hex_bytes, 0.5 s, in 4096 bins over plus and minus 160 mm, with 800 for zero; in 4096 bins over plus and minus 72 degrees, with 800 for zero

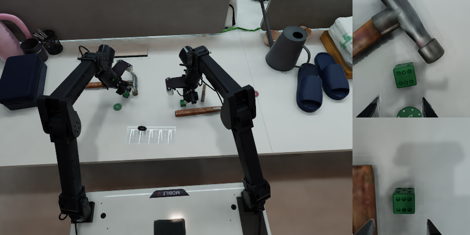R 27 782 542, -22 97 -5, -13 2 99, 49. L -261 775 582, 14 96 23, 84 1 -55, 39. Camera 842, -2 87 49, 100 2 0

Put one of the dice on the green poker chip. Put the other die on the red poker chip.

8157F69C68017CF80371980380E9DB7F77F18068C2
